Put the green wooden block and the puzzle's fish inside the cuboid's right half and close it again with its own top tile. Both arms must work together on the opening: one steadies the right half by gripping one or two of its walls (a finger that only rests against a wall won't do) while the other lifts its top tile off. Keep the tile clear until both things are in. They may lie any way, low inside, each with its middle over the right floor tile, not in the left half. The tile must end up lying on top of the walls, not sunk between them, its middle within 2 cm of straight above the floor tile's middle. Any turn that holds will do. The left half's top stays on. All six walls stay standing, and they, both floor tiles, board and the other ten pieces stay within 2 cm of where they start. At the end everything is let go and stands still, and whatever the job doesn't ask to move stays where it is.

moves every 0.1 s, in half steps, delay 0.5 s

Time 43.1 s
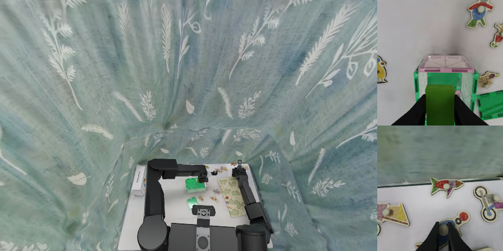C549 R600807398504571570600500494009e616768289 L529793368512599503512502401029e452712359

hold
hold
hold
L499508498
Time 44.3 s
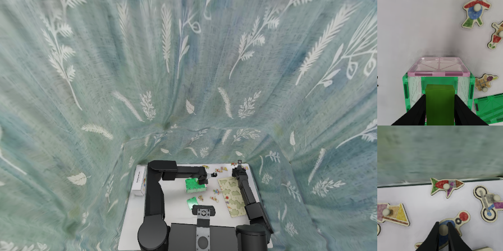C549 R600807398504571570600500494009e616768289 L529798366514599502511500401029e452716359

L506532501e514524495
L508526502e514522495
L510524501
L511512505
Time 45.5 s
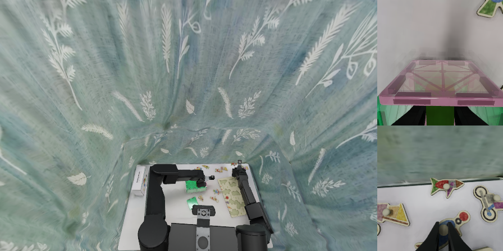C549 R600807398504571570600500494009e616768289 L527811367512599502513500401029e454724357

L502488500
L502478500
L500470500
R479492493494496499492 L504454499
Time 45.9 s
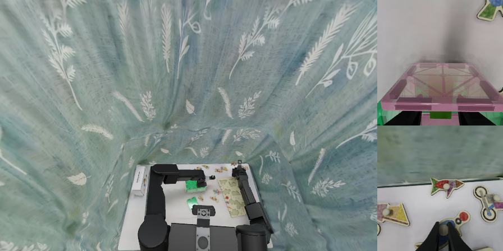C549 R600807398504571570600500494009e616768289 L528811367512599502513500401037e454724357

R460484486490494498492 L505438503
R438472484490488498492 L505432512
R421472480488486499492 L498436510
R420472482488486497492 L492446508
R416474481490486499492 L483448496504496493540e455488497
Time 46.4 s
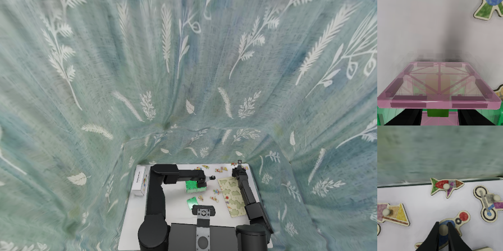C549 R600807397504573568600500493009e616768289 L528809365511599500513498401037e454723357

R410474481488484499492 L479448484505494489540e440494491
R402476479487484501492 L473452468503496486540
R424482491495488503492 L482472473502500492527
R427484487493488502492 L480478458501498488515
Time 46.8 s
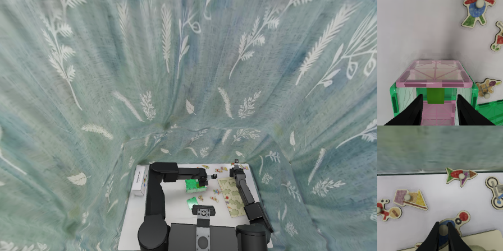C549 R591801392503580561600497499009e616768291 L529800365512599500512499401037e451719358

R424488476486488498492 L470478449504492483505
R404478479487484501492 L454480428501494482500
R396476479489484503492 L454490420499496481500
R403478477489484501492 L462492422501496480500
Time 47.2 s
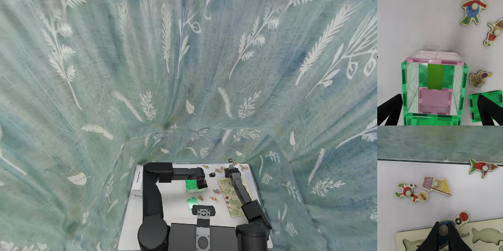C549 R579796389499584554600496507009e614768295 L526792363518598504517501401093e443718356

R405482476487484501492e475490547 L460498424501494482500e426544450
R405484476485484500492e479478557 L461516426501492480500e431552445
R407484476486482498492 L467532429500490477500
R411488475485484500492 L461538436500492484500
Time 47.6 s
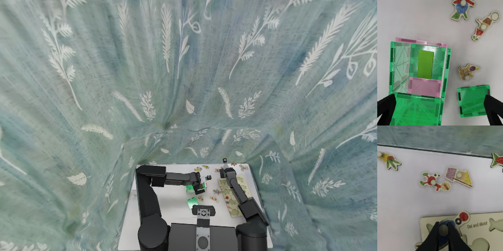C549 R568793384498590544599495513009e611767300 L520790354529595510524503403097e432722351

R421490471487480493492e504410598 L466542446499494487500
R441492472488486491492 L471546453499494489500
R438496470485484492492 L475546462501494490500
R429502469485484496492e463448563 L475540475497496495500e476528463
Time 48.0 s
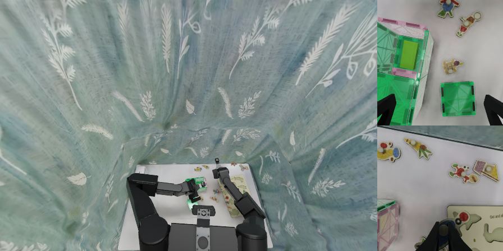C549 R552790379494594534598499519009e608762311 L514792343543589517531503405097e420730343

R430500476488486497492e457458555 L478534488e484518475
R437498480492488498492 L485524509501494502500
R451504481492490498492 L487516511
R459508481490492498492e468478529 L491514504
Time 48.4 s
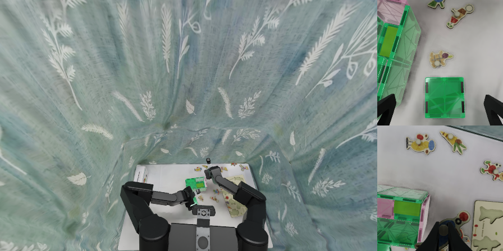C549 R540787375495597523596499528009e607748327 L511800335552583520535501406097e414737335

R466504487494494499492e474470528 L493512502
R476506498499494498492 L491508502
R480518491496496499492 L491504502
R478526488494496499492 L494502500
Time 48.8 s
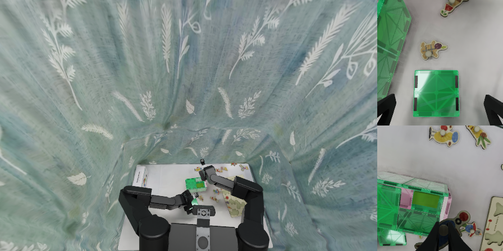C549 R531786371494598518594499534009e602740335 L509805333551584519536500407097e413741332

R478528488494496499492e479480519 L494502500
R479532486494496499492e478476523 L494502500
R488516499500496494492 L496502499
R487508503
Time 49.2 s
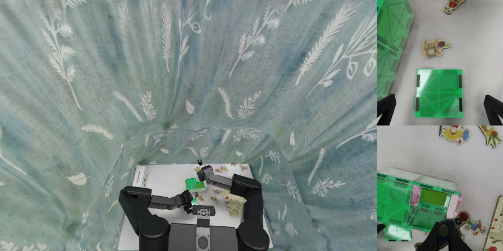C549 R528785371494598516593500536009e600736338 L509807334551584520537500407097e413741331

R485510494
R485510494e485496509
R485510494e485496509
R488506497
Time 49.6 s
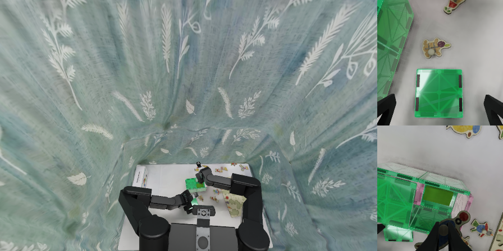C549 R526789370494599514593500537009e599734340 L509807334551584520537500407097e413741331

R486506497
R490506498
R497506497
hold
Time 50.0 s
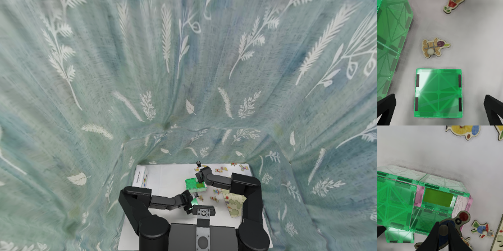C549 R526789369494599513593501537009e598734341 L509807334551584520537500407097e413741331

hold
hold
hold
R500508500 L504518499
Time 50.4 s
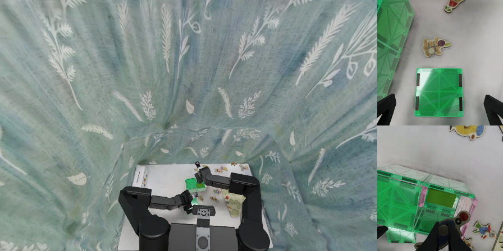C549 R525790369494599513593501537009e597734341 L509807334551584520537500407097e412741331

R500516498 L507536498
R501528496 L509552496
R500536492e495496503 L514556493498502500500
R501544488e493498504 L520542493
R505536495 L514532495
R500528506 L511524499
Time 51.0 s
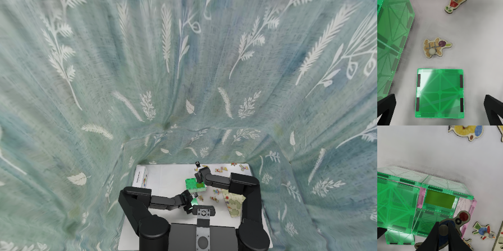C549 R525791370494599514593500537009e597734341 L508809334550584521538501408097e413742331

R498532500 L511522497
R498540493 L514514495
R498542491 L512514495
R500536494 L512514495
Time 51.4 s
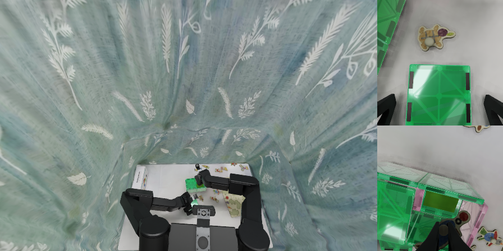C549 R525798369495599513593500537009e596735341 L508818334550584521538500408097e415745330

R500532494 L512514495
R500528492 L512514495500502502469
R500528492 L512514495500502502469
R500518492 L512508493498502501482e509512496
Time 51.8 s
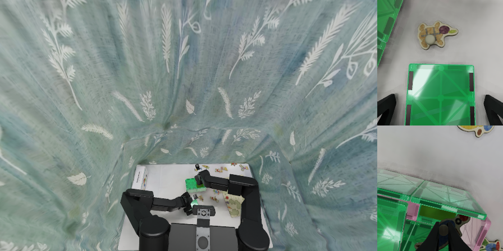C549 R525803370494599514593500537009e595737340 L509819334551584521538500407097e415746329

R498512491 L508508494498502501491
R498506493 L505508495500500500491
R498506493 L505508497500500500491
R498506493498498500514 L505508495
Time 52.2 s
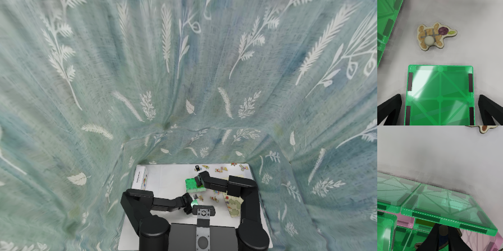C549 R525808370494599514593500537009e594739339 L509819334551583521537500407076e415746329

R498506493498500500510 L503508495
R500506494500500500508 L503508495
R499504496 L505508495
R500496498 L505508495
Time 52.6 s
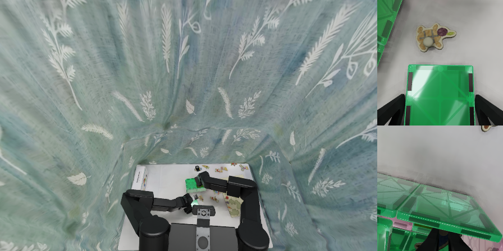C549 R525808370495599513593500537009e594740339 L509819334551583521537501407076e415747329

R500490500 L505508495
R500478500 L503508495
R501470502 L503508495
R499452504 L503486497
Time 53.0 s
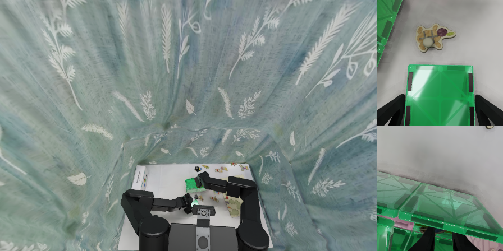C549 R525809369495599513593500537019e594740339 L509819334551583521537501407076e415747329

R502438509 L503466497
R507432514 L506442501500504500490
R516434517 L515420508501508494490
R542448531 L513402528504508493490
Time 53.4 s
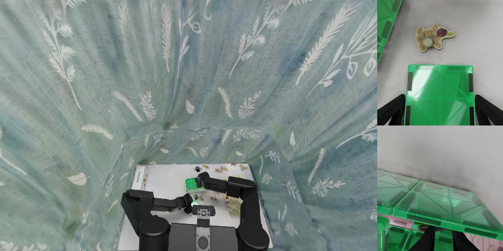C549 R525809368496599511593500536019e594739339 L509819334552583521537501407076e415747329

R563462545e554450499 L509396544508508494490
R572468549504506501500e557452494 L512398542508510494490
R572466556506504500500 L514404543505512495490e485452519
R570470549504504501500 L513408555507512496490e487450517
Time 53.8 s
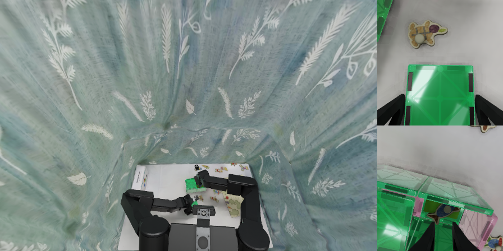C549 R524799369495599512592500539019e596734341 L510815331549585517535498406076e414745330

R577472555504508501500 L513412563508510494490
R558472546504510501500 L506434549509508496490
R556472545506510500500 L504456563509506498490
R555472543504504501500 L506470572504508499490
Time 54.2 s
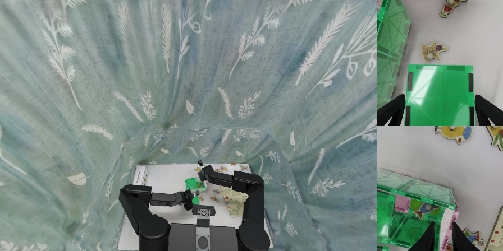C549 R532793375494599512591501541019e602728341 L510800336550586512528497404076e412737334

R571468551504508501500 L508468605511506499490
R564470547504512501500 L509468587511502499490
R547476535504508501500 L516478568507502498490
R531480524e517472498 L521482553503508497490e522492518
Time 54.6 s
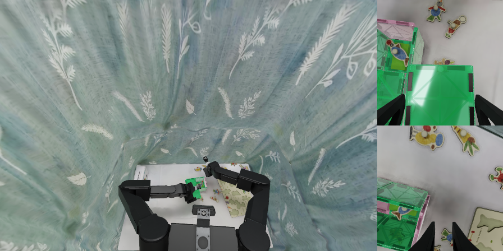C549 R541791381494599514591500541019e609723339 L513791341553584507520496402076e412730337

R535478525504506501500e517470496 L520482567506504500490
R543478527505506497500 L518478565507502498490
R537490516500506498500 L515478547507504498490
R529494509 L518480536507500498490
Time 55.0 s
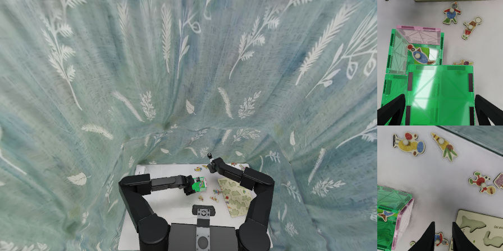C549 R549789387494599514591500540019e612720338 L512790354553585506516497401076e413726340

R523492508 L523484522505500497490
R523492508 L528486513505504497490
R521490507 L526488513505502497490
R521490507 L523490514
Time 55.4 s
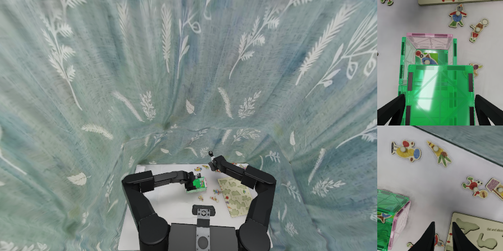C549 R551786390493598516592500540019e613718338 L514791362553585505513498401076e416726342

R517492506 L522492510
R510496502 L520492509
L517488506
L511488505
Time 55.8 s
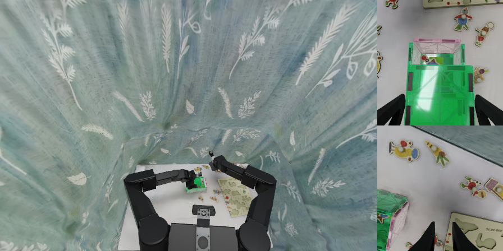C549 R551786390493599515592501539019e614717338 L516791364553585506514498401076e419726344

L509486504
L509486504
L509486504
L510490502
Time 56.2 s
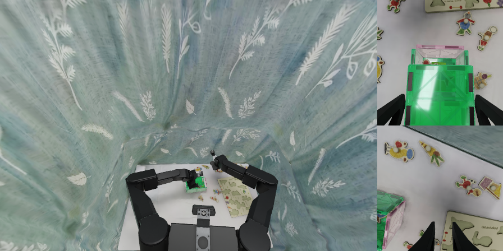C549 R554786391493599516592500538019e615717338 L518792365553584506514499401076e420727344

L508490502
L503492503
L501492504
L501494502
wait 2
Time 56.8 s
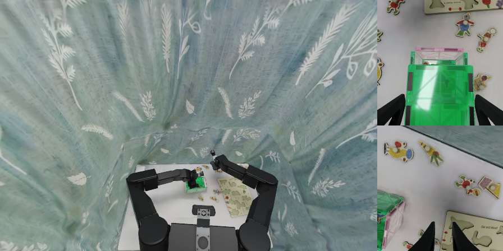C549 R554785391493599516592500538019e615717338 L519791365554584506513499401076e421727345

hold
L510506501
L520514501
L531522500
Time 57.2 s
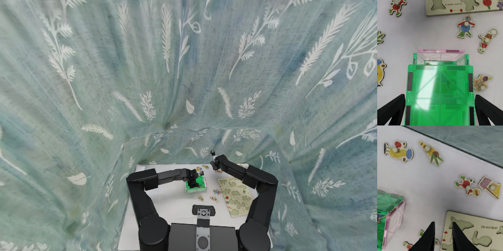C549 R554785391493599516592500538019e615717338 L519791366554584507513500401076e422727345

L526530503
L514532503
L506532500
L501532496
L500534492495498503490
L497536489495498503490
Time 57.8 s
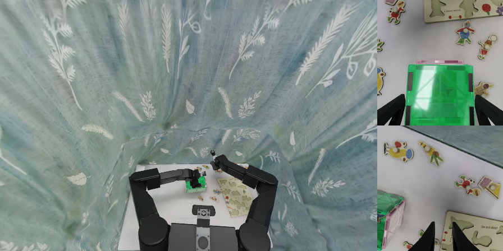C549 R554785391493599516592500538019e615717338 L525792366555583508512501401076e425727347

L497534489495498503490
L495530488493498502490
L497524489
L496520491
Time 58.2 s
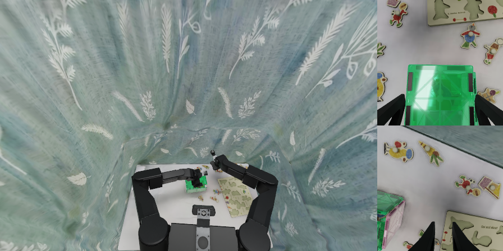C549 R554785391493599516592500538019e615717338 L526794368554583509512502401076e428728348

L499518487
L499518489496498501516
L498514491498500500516
L499506496498500500512
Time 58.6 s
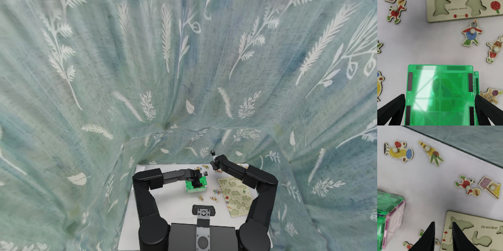C549 R554785391493599516592500538019e615717338 L526796368554584509513502401076e428729348

L498504500
L498484500
L500466498
L502440500
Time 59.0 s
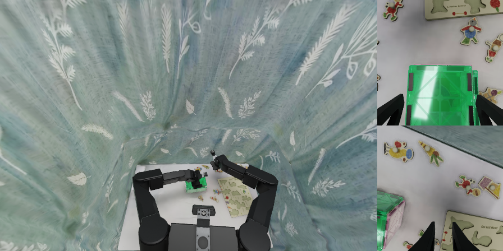C549 R554785391493599516592500538019e615717338 L526798367554584507513500401089e428730347

L504420501
L504416509507502496500e481476501
L496426515507500496500e480478499
L496454509
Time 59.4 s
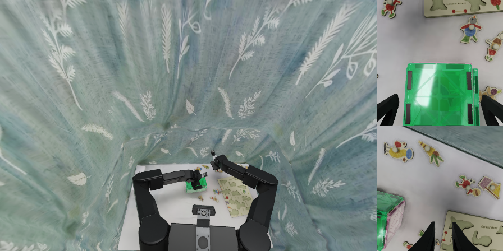C549 R554785391493599516592500538019e615717338 L525798366552585506514499401091e428730347

L494474507
L494478509
L494478509
L494480509
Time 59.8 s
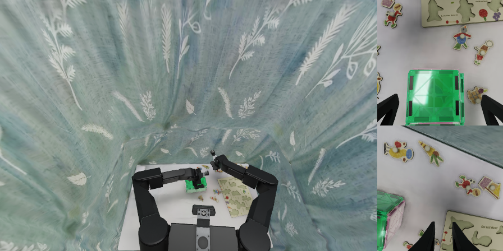C549 R554785391493599516592500538019e615717338 L527787365553584506513498401091e427728348

L496484509
L497490503
L498494500
L500498502
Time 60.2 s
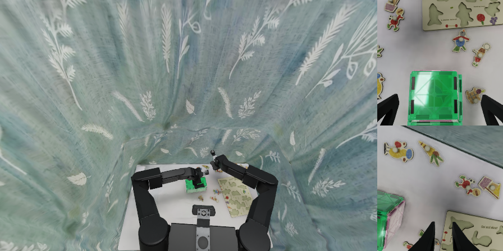C549 R554785391493599516592500538019e615717338 L527786365554584506513498401091e427728347

hold
hold
hold
hold
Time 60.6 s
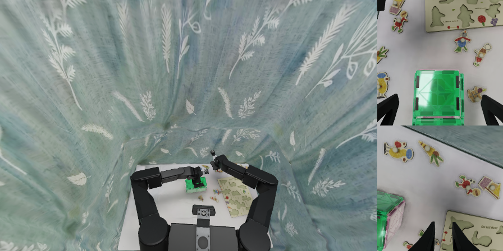C549 R554785391493599516592500538019e615717338 L526784366554584507513500401091e426727347

hold
hold
hold
hold
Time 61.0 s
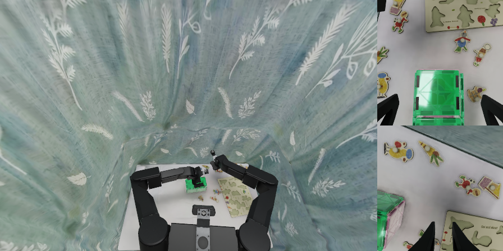C549 R554785391493599516592500538019e615717338 L526784366554584507513500401091e426726347

hold
hold
hold
hold
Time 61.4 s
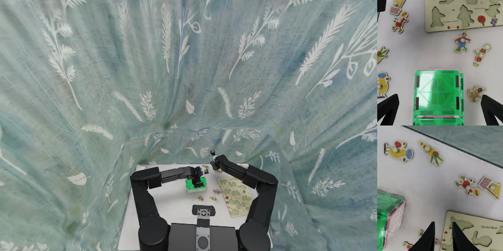C549 R554785391493599516592500538019e615717338 L526784366554584507513500401091e426726347

hold
hold
hold
hold
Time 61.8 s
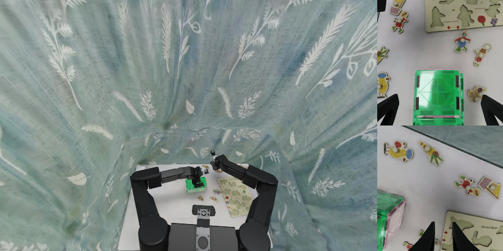C549 R554785391493599516592500538019e615717338 L526784366554584507513500401091e426726347

done
